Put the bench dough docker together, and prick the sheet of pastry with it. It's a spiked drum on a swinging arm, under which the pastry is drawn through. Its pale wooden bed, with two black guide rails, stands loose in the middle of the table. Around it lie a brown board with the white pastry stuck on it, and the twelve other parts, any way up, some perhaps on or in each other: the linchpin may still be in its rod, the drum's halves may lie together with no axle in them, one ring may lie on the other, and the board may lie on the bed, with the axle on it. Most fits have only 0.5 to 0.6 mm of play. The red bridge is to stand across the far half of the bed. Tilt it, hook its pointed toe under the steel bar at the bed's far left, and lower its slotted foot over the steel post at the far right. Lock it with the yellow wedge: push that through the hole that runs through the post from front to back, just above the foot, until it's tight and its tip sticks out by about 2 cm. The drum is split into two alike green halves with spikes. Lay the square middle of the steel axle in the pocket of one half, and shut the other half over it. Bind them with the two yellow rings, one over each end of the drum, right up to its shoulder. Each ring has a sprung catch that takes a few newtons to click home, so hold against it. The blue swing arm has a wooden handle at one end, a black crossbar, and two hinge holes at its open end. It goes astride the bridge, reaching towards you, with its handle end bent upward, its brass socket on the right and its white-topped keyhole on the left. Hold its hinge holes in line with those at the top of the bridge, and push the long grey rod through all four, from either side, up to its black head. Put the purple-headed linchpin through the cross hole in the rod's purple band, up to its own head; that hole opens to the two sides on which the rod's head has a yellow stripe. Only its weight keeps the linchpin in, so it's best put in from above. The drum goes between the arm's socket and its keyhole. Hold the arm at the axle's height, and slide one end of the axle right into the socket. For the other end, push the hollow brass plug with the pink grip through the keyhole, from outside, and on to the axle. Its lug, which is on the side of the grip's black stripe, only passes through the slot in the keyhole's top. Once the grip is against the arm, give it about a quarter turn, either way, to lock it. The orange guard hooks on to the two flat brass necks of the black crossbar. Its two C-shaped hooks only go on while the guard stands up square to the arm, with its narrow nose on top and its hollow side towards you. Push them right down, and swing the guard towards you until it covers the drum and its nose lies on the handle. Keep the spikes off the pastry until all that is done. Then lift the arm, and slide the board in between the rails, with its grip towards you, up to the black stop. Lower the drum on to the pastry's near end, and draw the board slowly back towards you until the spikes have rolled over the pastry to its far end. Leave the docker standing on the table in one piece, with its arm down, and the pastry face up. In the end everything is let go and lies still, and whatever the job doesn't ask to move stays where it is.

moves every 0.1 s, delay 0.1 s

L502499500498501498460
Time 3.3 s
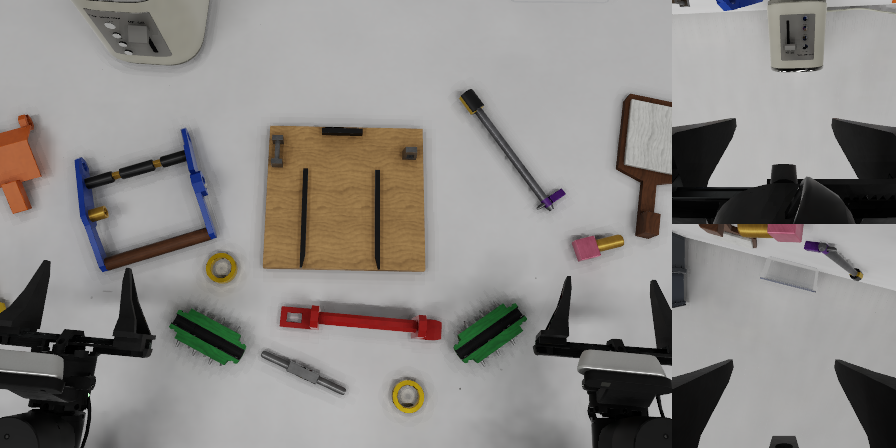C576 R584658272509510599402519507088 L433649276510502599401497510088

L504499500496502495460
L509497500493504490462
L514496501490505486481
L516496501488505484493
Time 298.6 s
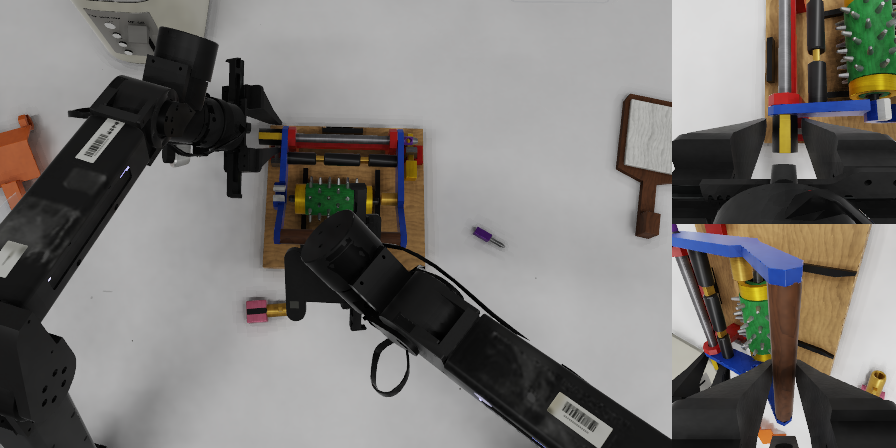C576 R503663289476585548494547412019 L481672326556580522498528404032

L491503500499498503500
L495502500
L498501500
hold
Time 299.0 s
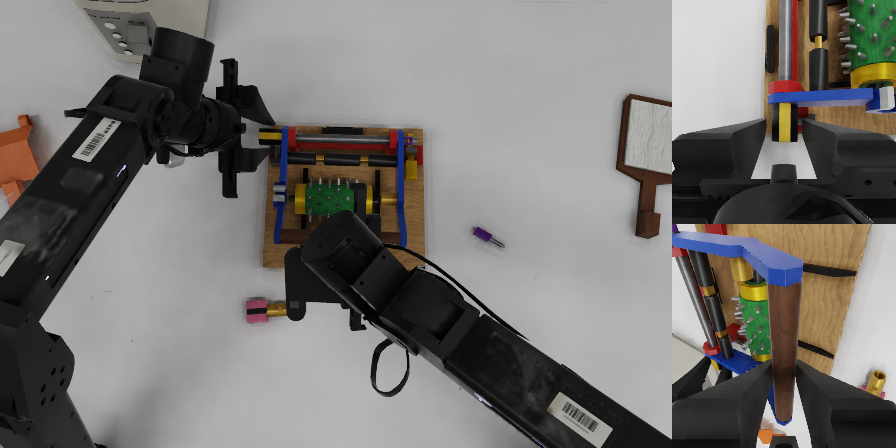C576 R503663289476585548494547412019 L479673326553582522499527404032

hold
L496495499
L494490497
L489481495
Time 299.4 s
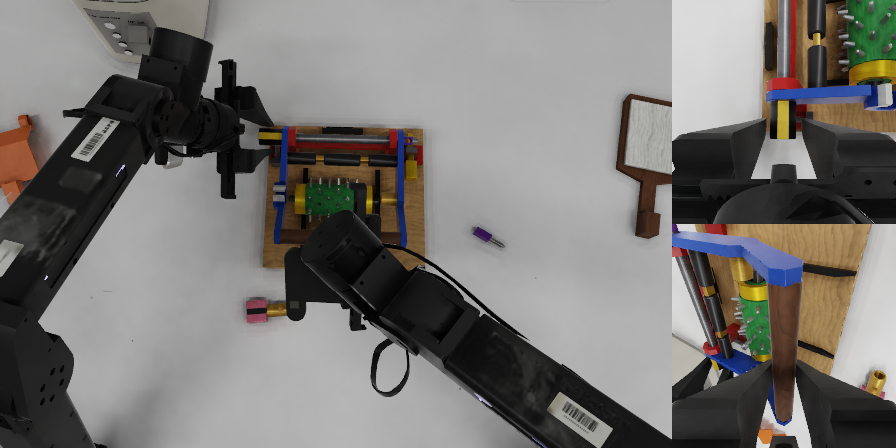C576 R503663289476585548494547412019 L478673326553582521499526403032

L486473493501502500500
R500500500501500500490 L488477491503507500517
R499501500 L491484488505511500517
R498502500503501500490 L495492487508516500509
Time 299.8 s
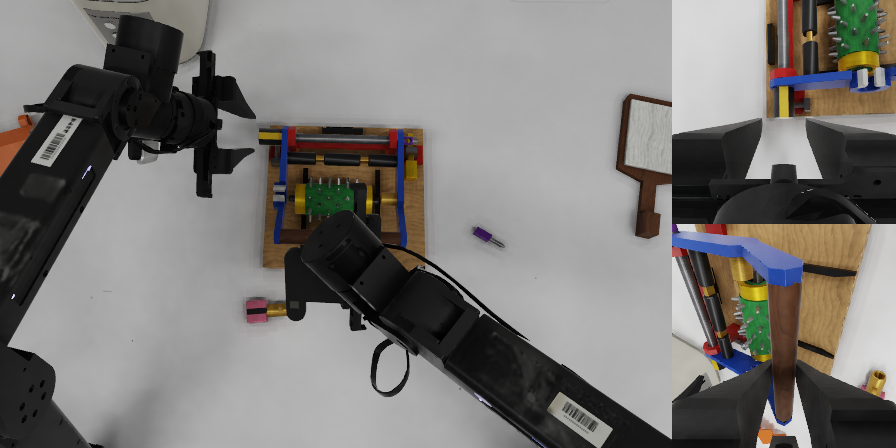C576 R503663289476585548494548412019 L473665324553582522494529404044

R498504500504501500490 L497495487509519501500
R498505500505501500490 L499496488510520501500
R498505500505500501490 L499497487511520500500
R498505500505500501490 L498496487512519500500
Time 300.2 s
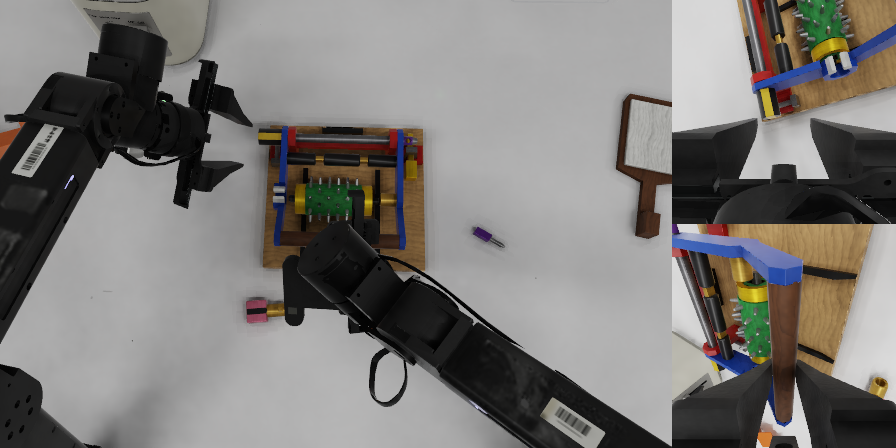C576 R503665289478583552494552415019 L471663319556581518473538411049

R498504500505500501490 L498495489512519500500
R500504500505499501490 L499494490513520500500
R501503500504499501490 L499496488513520500500
R501503500504499501490 L499498487513519499500
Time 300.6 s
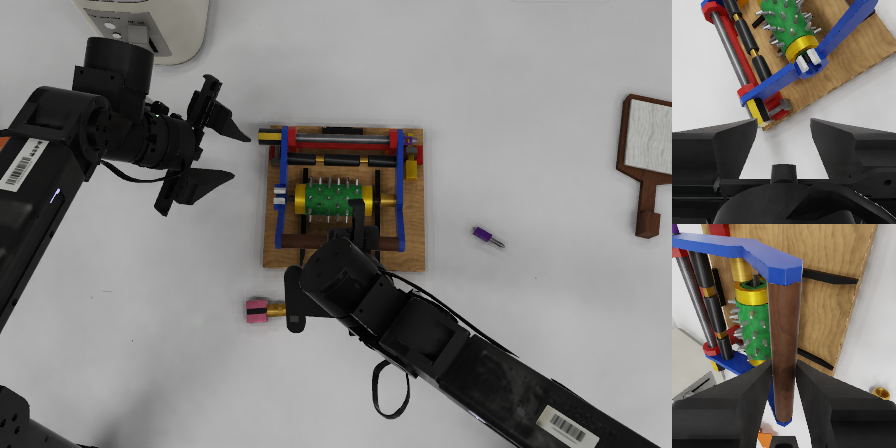C576 R503667289477579557494557418019 L470662315559579515453549426049

R502504500504499500490 L499499489513519499500
R502504500505500500490 L499501491514519499500
R501504501505500500490 L499503490514519499500
R501505501506500500490 L499504490515519498500
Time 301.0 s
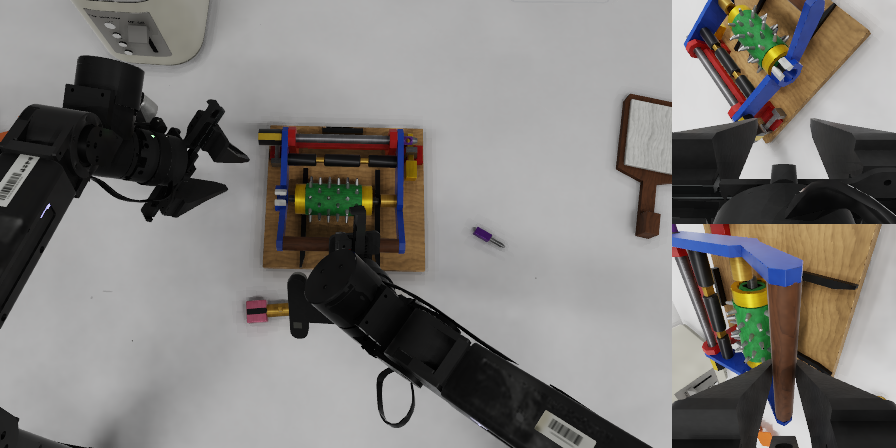C576 R503669288476576560495561421019 L469664310562577511439558446049

R501505501506500500490 L500504490515519498500
R501504501506500500490 L500503490516519498500
R501504501505500500490 L500503490516519498500
R501504501505501500490 L500503490516518497500
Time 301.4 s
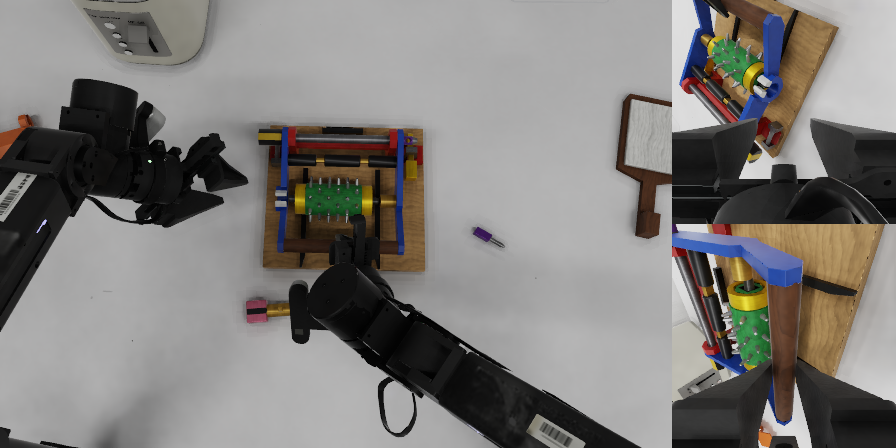C576 R504672288476572565495566425019 L469667305566575509430565471049

R500505501505501500490 L501503489516518497500
R500505501506501499490 L501502489517518497500
R500505501506501499490 L501502489517518497500
R500503501504500500490 L501502489517517496500
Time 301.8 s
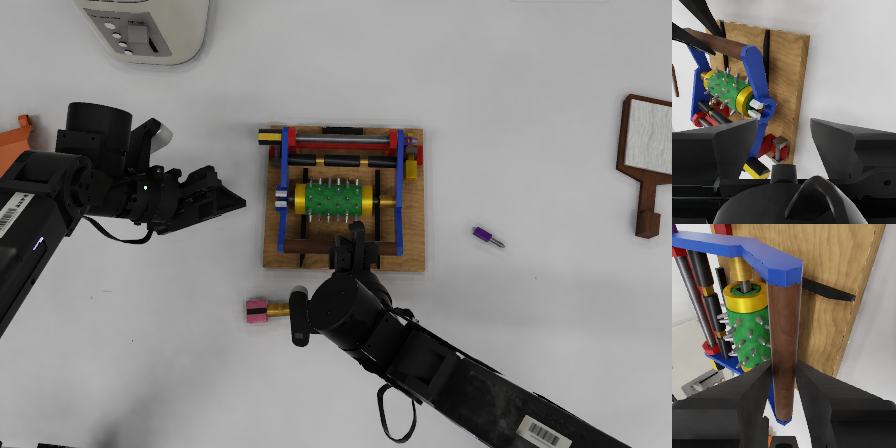C576 R503674288477568570494571430019 L468669299568573507427569498049

R501502501503500500490 L501503489517517496500
L501502488518517496500
L501502488518517496500
L501501488518517496500
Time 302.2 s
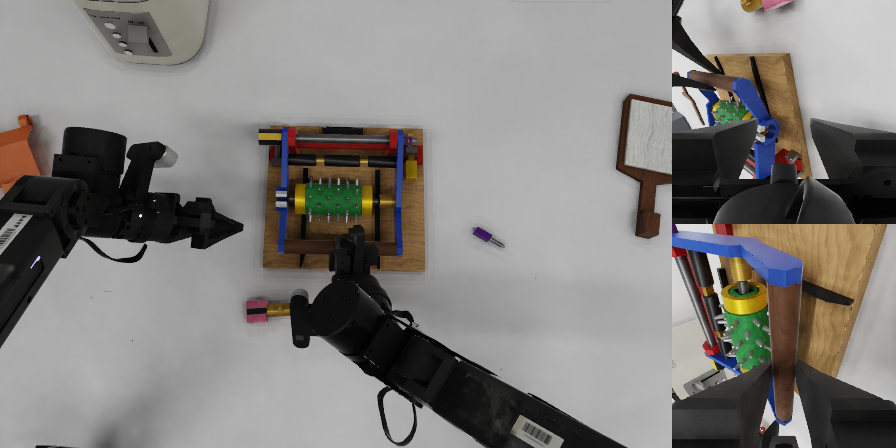C576 R503675289477566572495573432019 L467672293572570506432568526049

L501502488518517496500
L502502487519516496500
L502501487519516496500
L502500487519516495500
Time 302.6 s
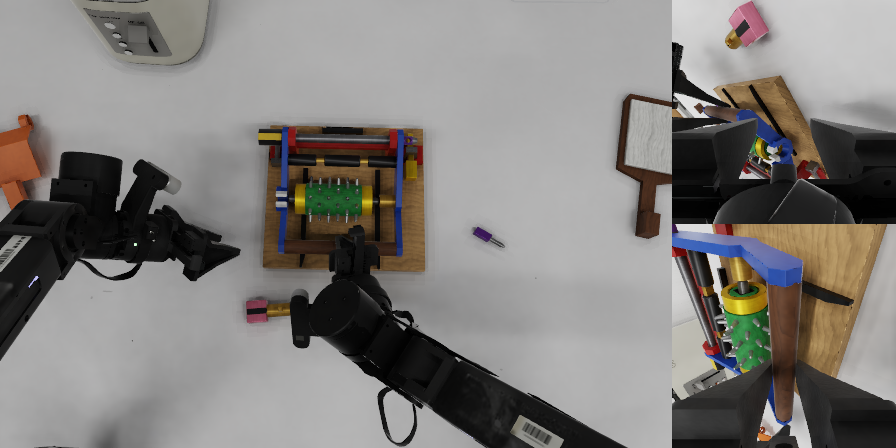C576 R503675289477566572495573432019 L467675287574567504441562551049

L502501487519515495500
L502501486519515495500
L502500487519515495500
L503500486519515495500
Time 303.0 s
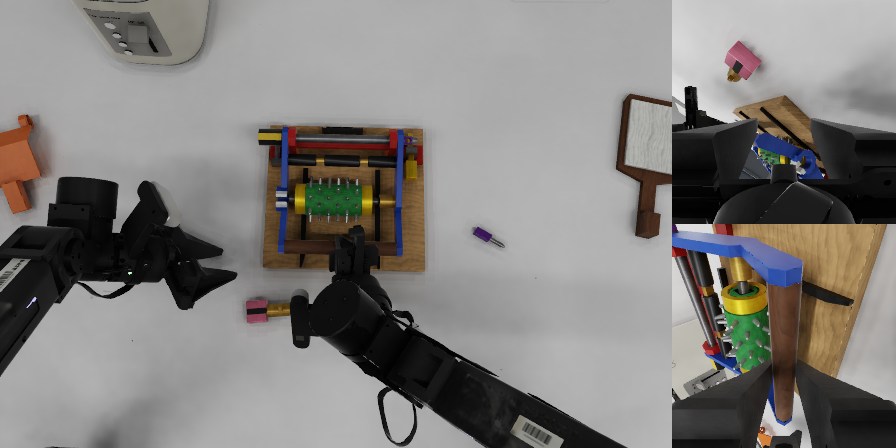C576 R503675289477566572495573432019 L466677281577564504454551573049

L503501485520514495500
L503500485520514494500
L502500486520514494500
L503499486520513494500
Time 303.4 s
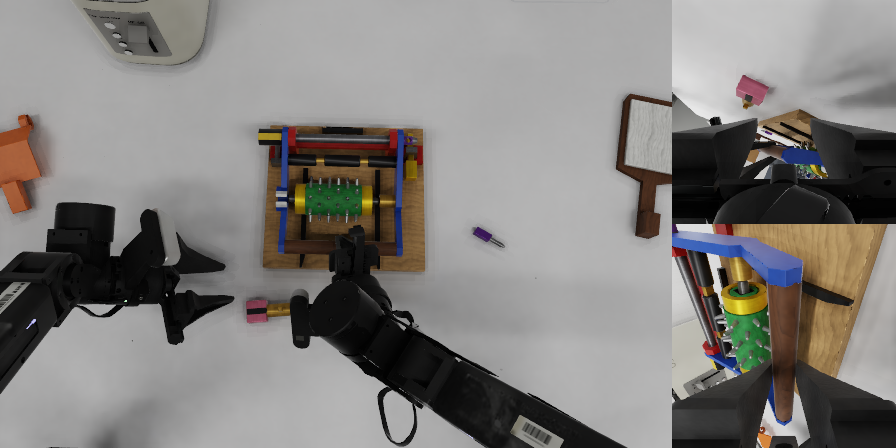C576 R503675289477566572495573432019 L466680274580560504470534589049

L503499487518511495500
L503497491514508496500
L503497493511507496500
L503496493510507496500
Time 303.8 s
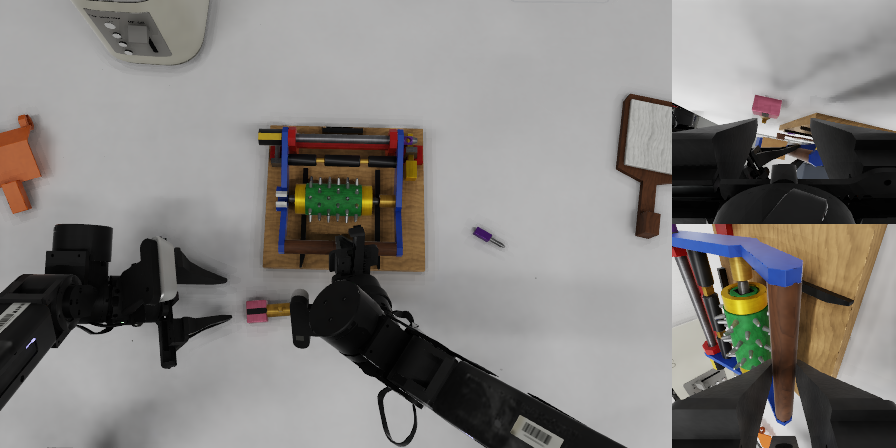C576 R503675289477566572495573432019 L465681269582557505482517597049

L503497493510506495500
L503497492509506495500
L503496495506504496500
L503495495507504496500
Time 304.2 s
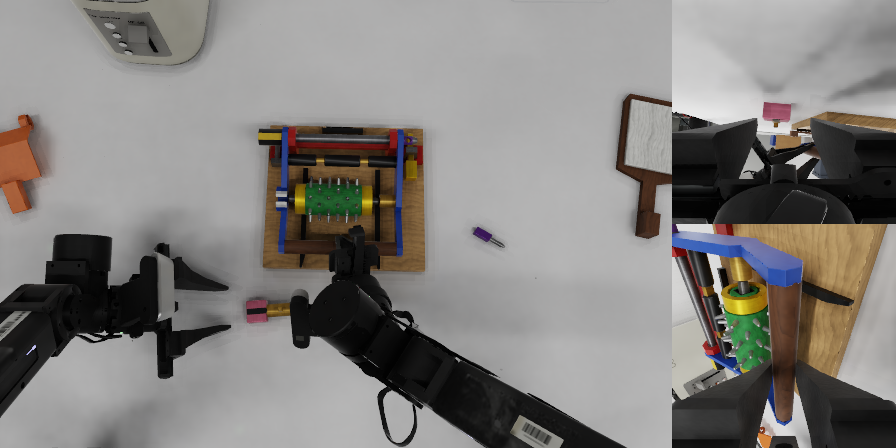C576 R503675289477565572495573432019 L465682266583555505489508599049

L503496494507504496500
L503496496505503496500
L503495499503501497500
L503495499501500497500
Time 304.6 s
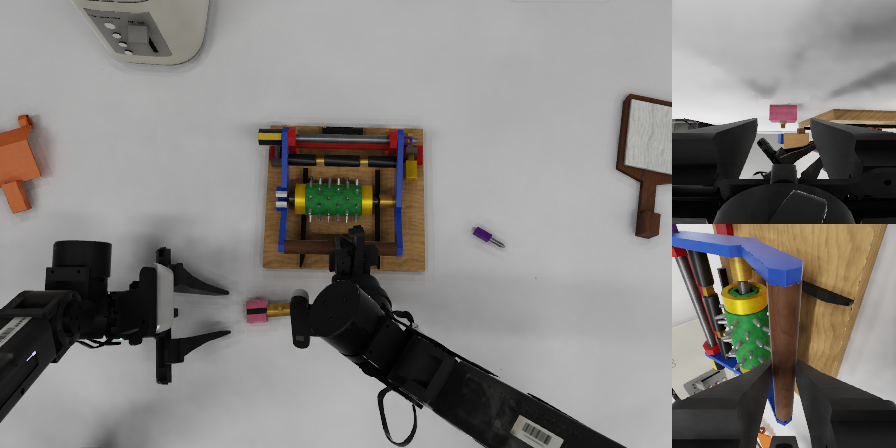C576 R503675289477565572495573432019 L465683264584554505493501600049

L503495499500500497500
L503495499500500497500
L503495499500501497500
L502496499
